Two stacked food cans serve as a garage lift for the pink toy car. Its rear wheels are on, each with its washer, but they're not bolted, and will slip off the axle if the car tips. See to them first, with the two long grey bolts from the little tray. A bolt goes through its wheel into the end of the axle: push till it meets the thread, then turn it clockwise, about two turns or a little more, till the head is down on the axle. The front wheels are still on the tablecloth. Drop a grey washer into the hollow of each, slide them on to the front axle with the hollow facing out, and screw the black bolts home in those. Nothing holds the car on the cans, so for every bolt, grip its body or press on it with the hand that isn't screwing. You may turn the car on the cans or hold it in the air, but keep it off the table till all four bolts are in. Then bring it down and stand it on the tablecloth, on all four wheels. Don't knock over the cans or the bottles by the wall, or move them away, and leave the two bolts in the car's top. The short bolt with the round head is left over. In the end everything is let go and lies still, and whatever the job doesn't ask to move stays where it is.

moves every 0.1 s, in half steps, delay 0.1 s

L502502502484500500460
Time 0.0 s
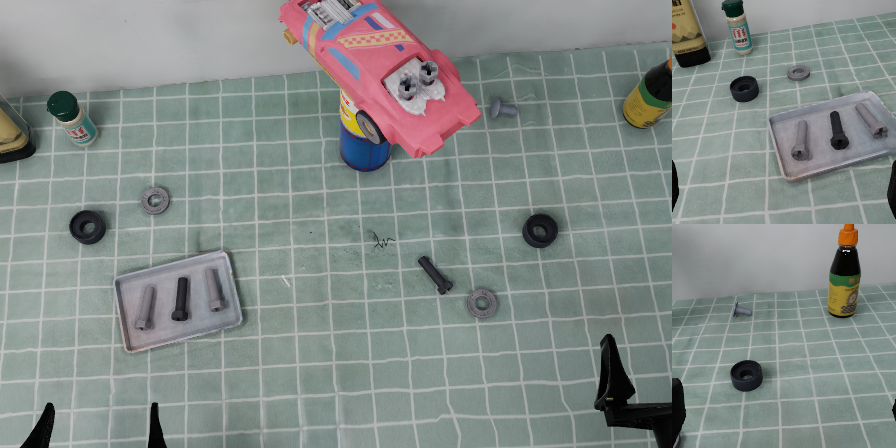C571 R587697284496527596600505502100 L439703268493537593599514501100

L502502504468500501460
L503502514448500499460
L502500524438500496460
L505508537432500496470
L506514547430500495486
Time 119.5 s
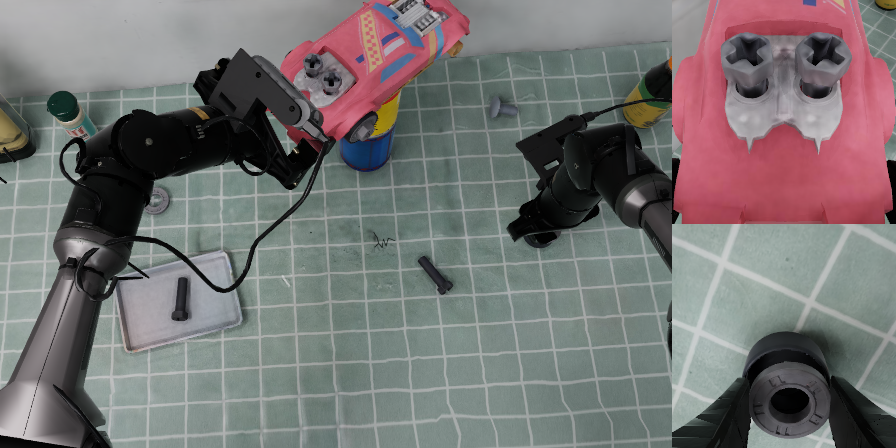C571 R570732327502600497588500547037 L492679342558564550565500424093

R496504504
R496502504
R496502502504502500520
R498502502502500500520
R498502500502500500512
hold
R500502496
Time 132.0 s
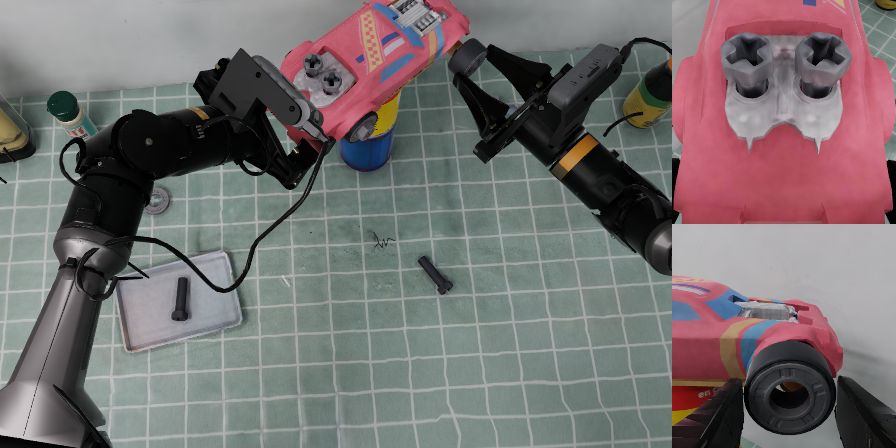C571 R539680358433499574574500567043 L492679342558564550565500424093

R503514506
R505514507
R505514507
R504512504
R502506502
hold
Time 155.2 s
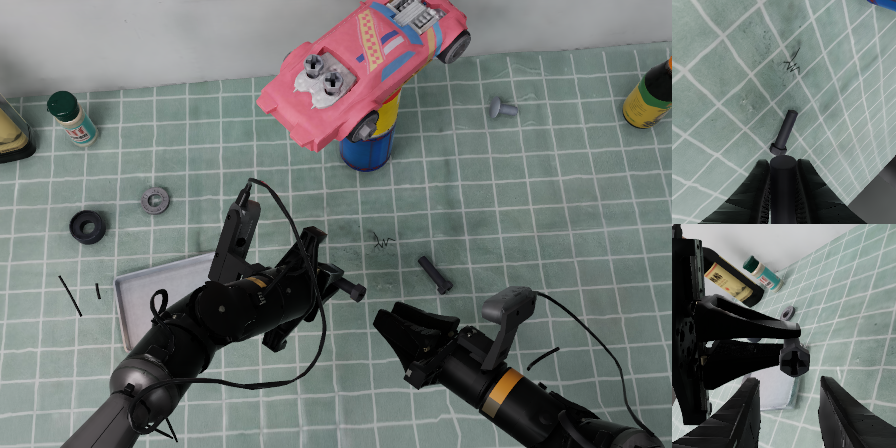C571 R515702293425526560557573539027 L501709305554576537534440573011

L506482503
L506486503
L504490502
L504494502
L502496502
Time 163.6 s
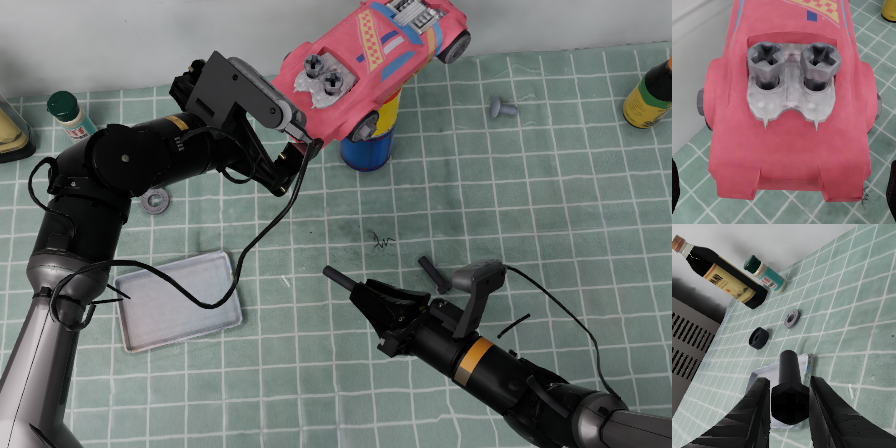C571 R508703300423526558554575538018 L489673339555563554570500429099

L514520505
L514516505
L515518507
L515516507
L512510505
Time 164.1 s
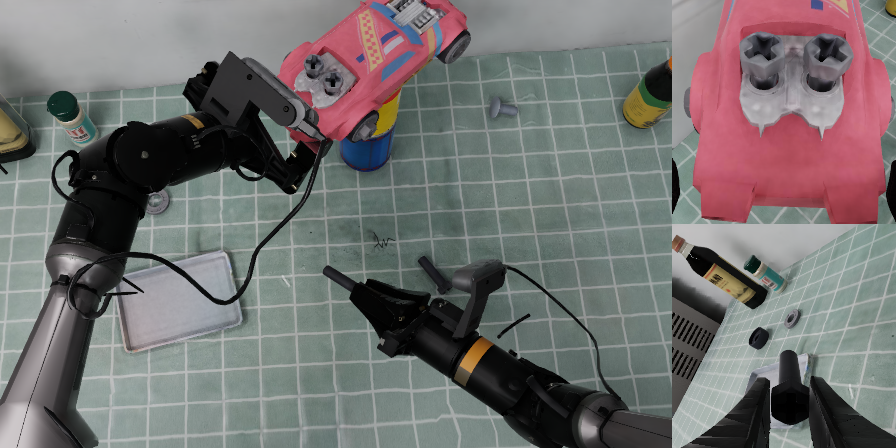C571 R508703300423526558554575538018 L491677341555564554570499429099

L512508505
L514508505
L514506505
L510504503
L508500501
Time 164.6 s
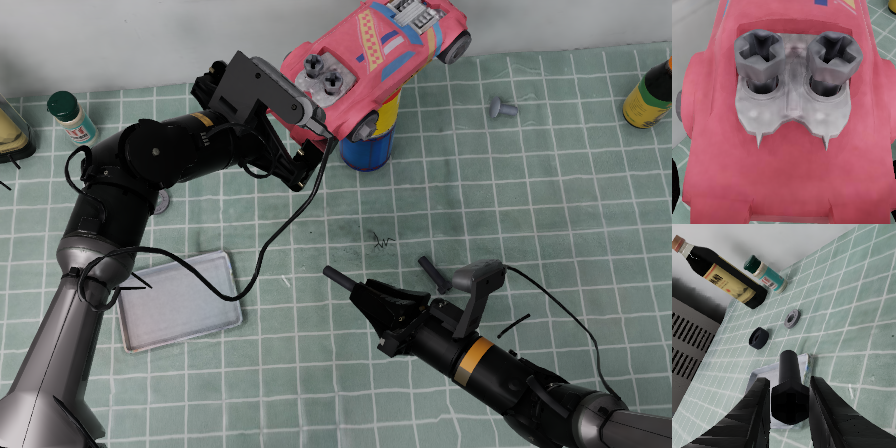C571 R508703300423526558554575538018 L492678342555564553570499429099

L506500499
L506500499
L506500499
L504500498
L502500498500502500495
L500500498500502500495
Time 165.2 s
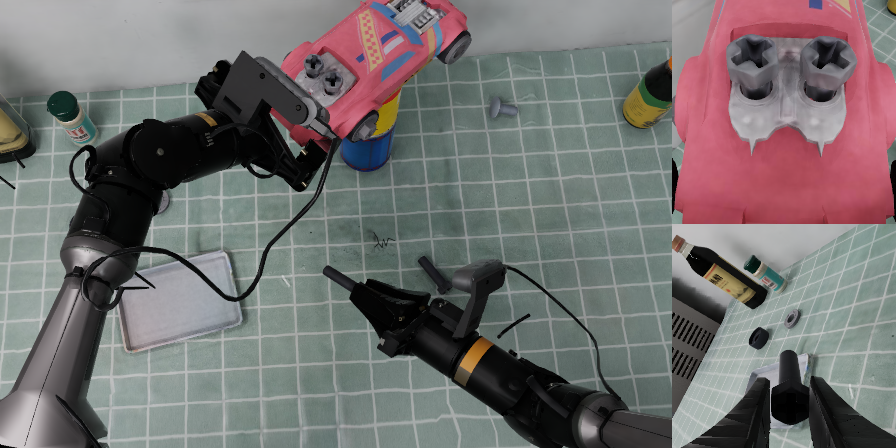C571 R508703300423526558554575538018 L493678342555564554570500429097

L500500500500502500494
L500500500500500500494
L500500498500500500494
L500500498500500500495
L500500500500500500495
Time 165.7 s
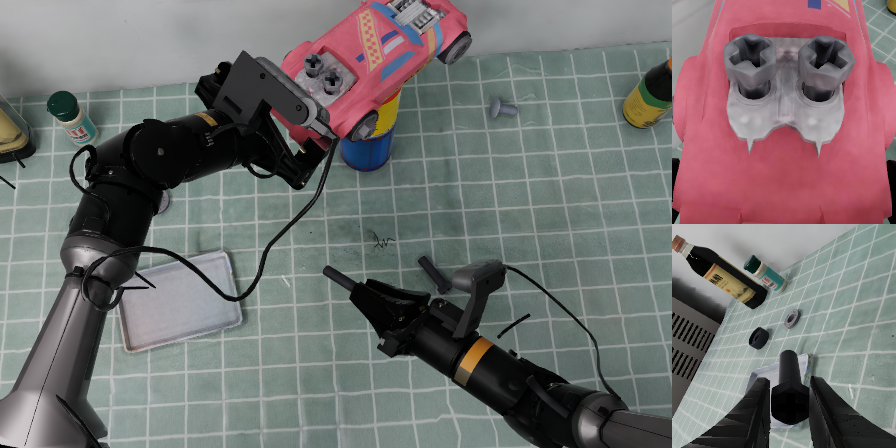C571 R508703300423526558554575538018 L493678342555564554570500429093

L500500500500500500507
hold
hold
hold
R507496515517496486490 L500500500500500500490
R515494532537494473490
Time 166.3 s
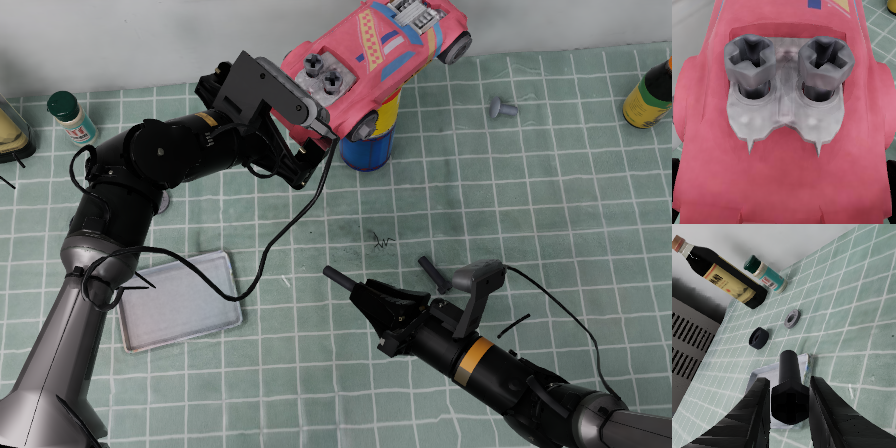C571 R508703300423526558555574539018 L493678342555564554570500429093

R522490544554492461490
R521488552562490458490
R521486554565490454490
R521486556567488454490
R523488554567490452490
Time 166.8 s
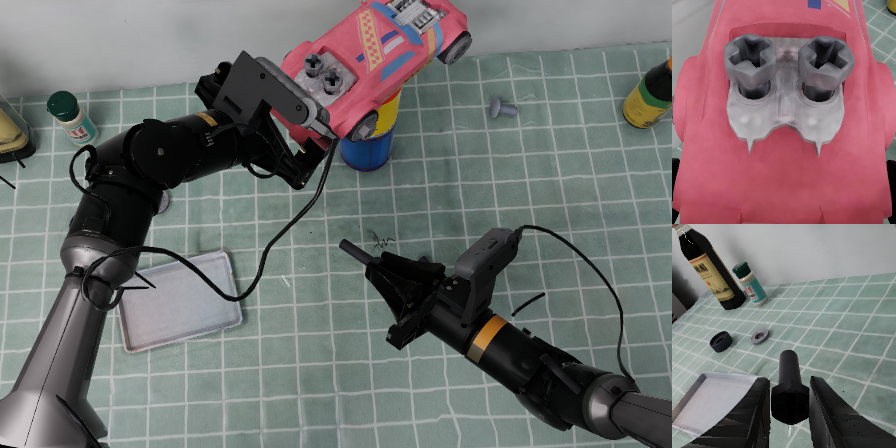C571 R513701308425525562566540564018 L493678342555564554570500429093

R525488555567490452490
R525486553565490450490
R527486553565492450490
R527486553565492450490
R529488551565492450490
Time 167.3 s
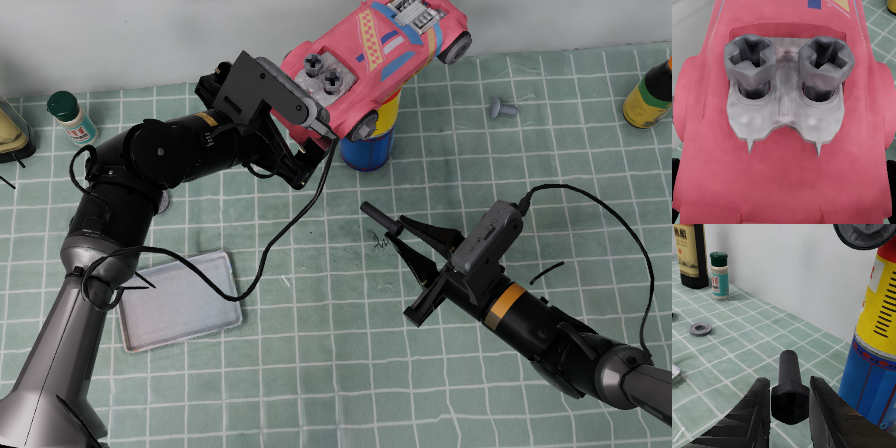C571 R519699317428521566564486575018 L493678342555564554570500429093

R531486551565492448490
R534484549563492448490
R534484549563494448490
R534484549563494450490
R534482547563494450490
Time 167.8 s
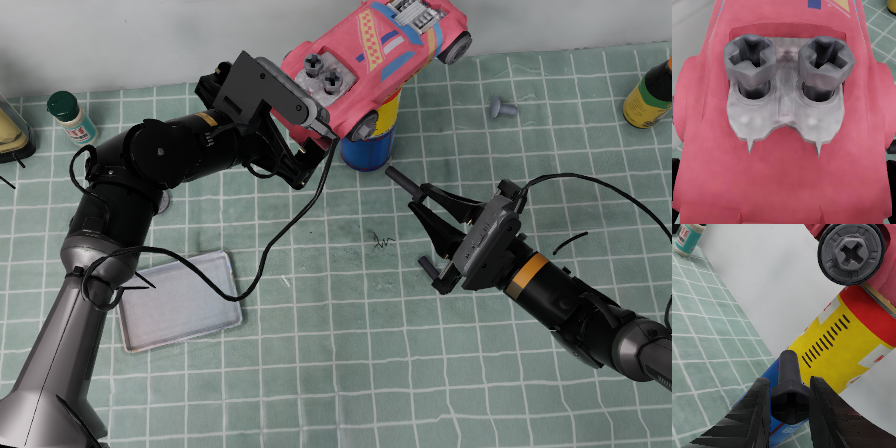C571 R526696327430516569542431559018 L493678342555564554570500429093

R536482548563494448490
R536480546561496447490
R538480544561496447490
R538478544561496447490
R538476542561496447490
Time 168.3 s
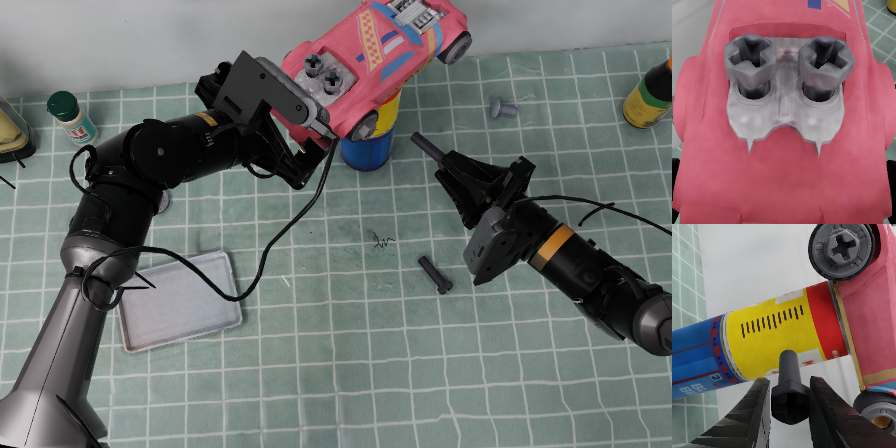C571 R532692334431511571512405527018 L493678342555564554570500429093

R538474542561496449490
R538474540561496449490
R539474538561496449490
R541474536561498447490
R543476534561498447490
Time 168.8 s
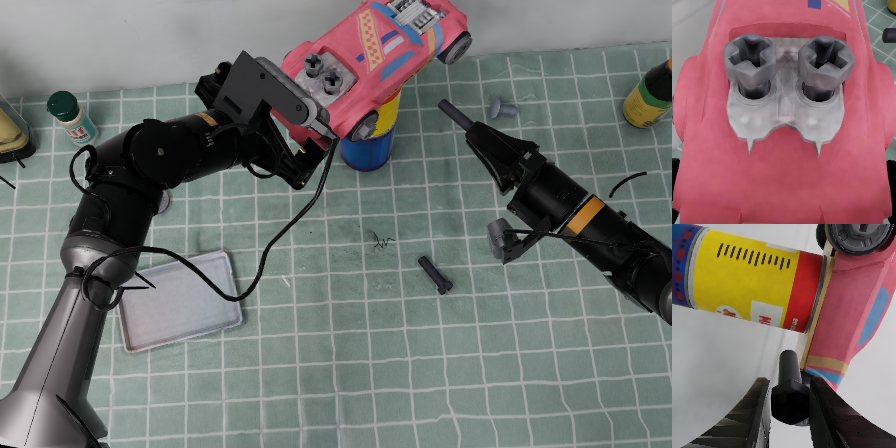C571 R540687341430505572477404484018 L493678342555564554570500429093

R545476534561500447490
R541480532555500451490
R537482530550500455490
R529486531542500462490
R521488532535500467490
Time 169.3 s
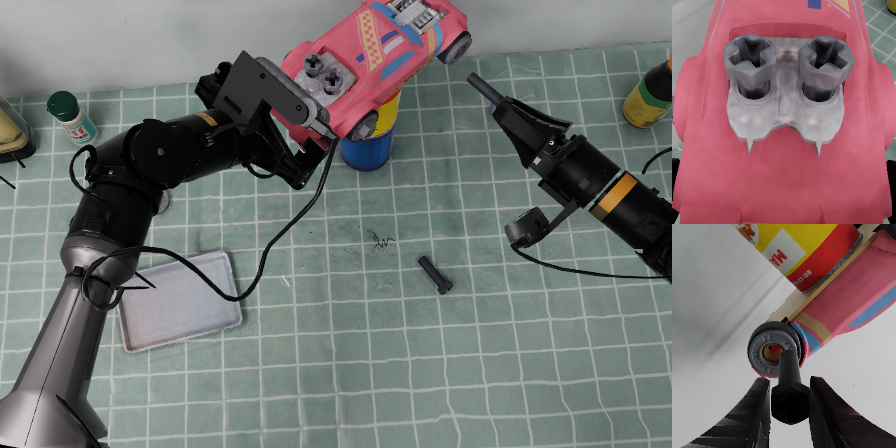C571 R547682346430501571448430450018 L493678342555564554570500429093

R505494533524502478490
R491496533513502487490
R491500527505502494490
R498502522
R504504516
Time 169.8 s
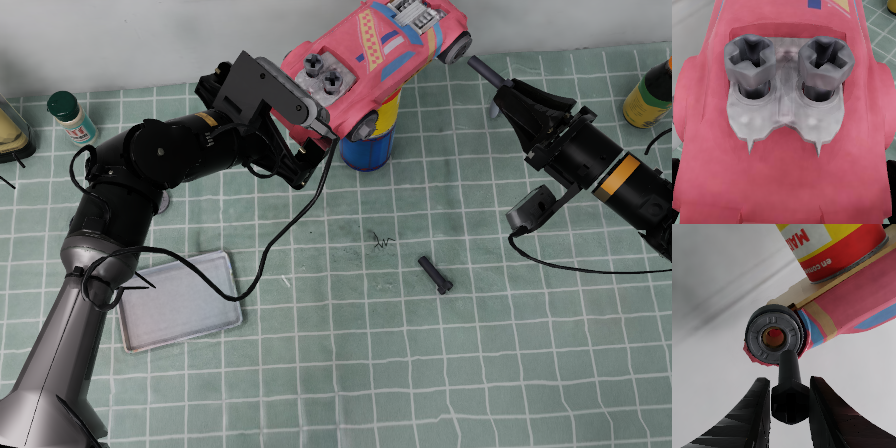C571 R547681350428500570442445440018 L493678342555564554570500429093

R507506515
R507506515
R507506515
R505504511
R503502506
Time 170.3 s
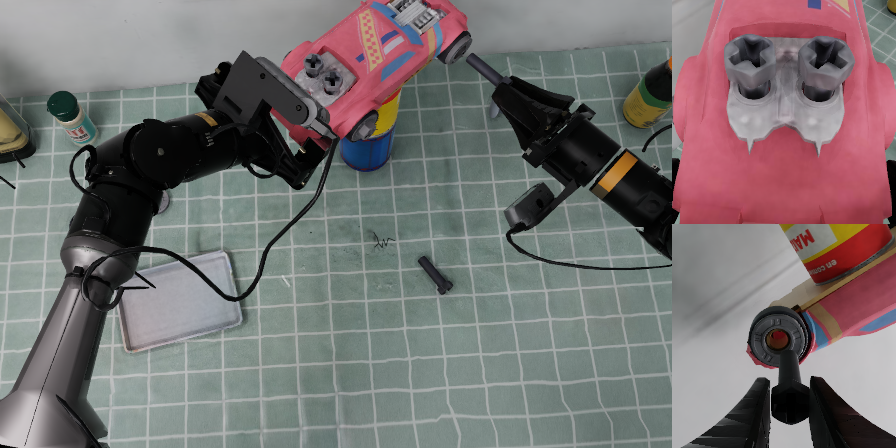C571 R547681351429500570441445441018 L493678342555564554570500429093

hold
hold
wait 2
R496506500
R492510501500502500490
R490512503
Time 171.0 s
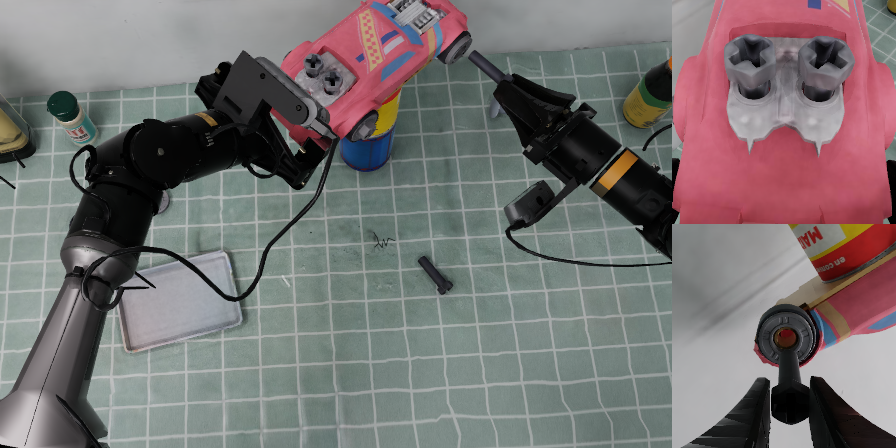C571 R547682352430500572440445442018 L493678342555564554570500429093

R487510505
R489508505
R491506507
R491500507
R493498507
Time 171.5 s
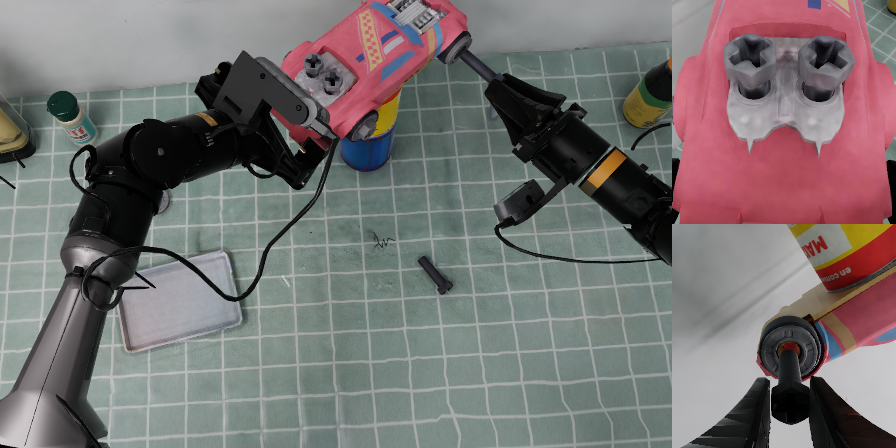C571 R545683353431501572440444442018 L493678342555564554570500429093

R493498507
R493498507
R493498507
R493500507
R493500507
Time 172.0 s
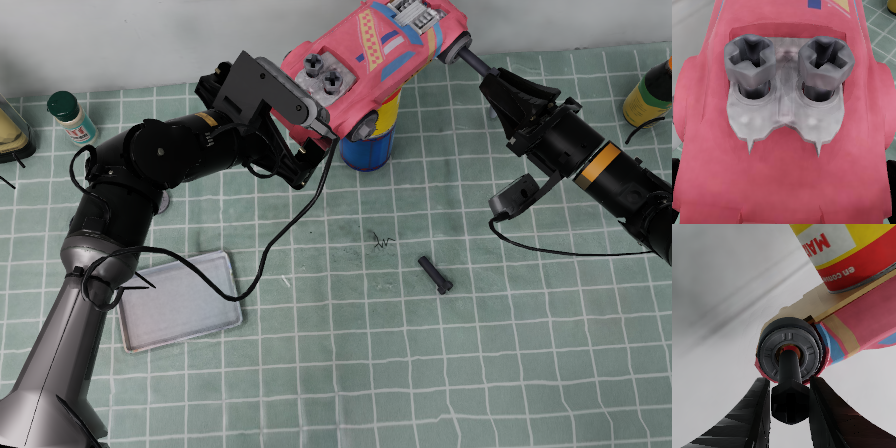C571 R544683355431501572440445442018 L493678342555564554570500429093

R493500507
R496500504
hold
hold
hold
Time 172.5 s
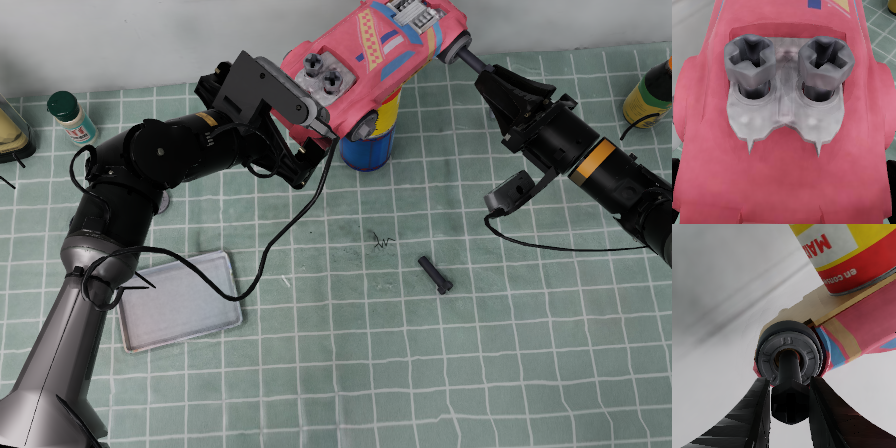C571 R543683356430501572440445442018 L493678342555564554570500429093

hold
R491500509502500500508
R484500517
R487500515
R489500513
R489500513
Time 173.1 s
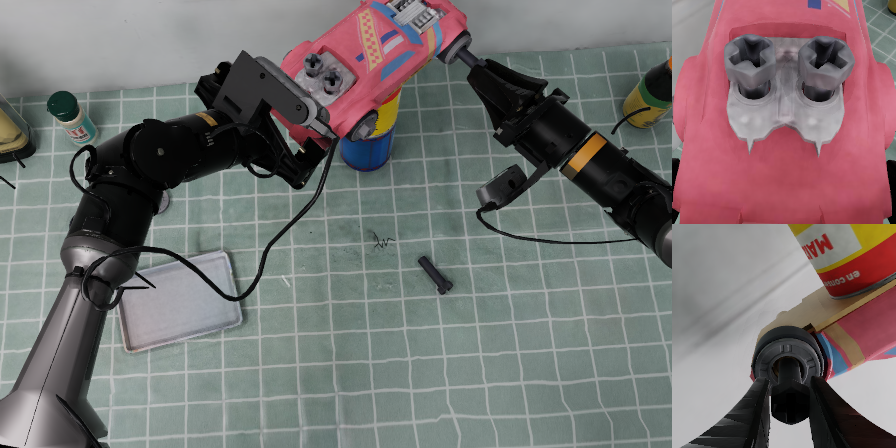C571 R541683358430500572440445442018 L493678342555564554570500429093

R487500513
R487500513
R489500513
R491500511
R493500509
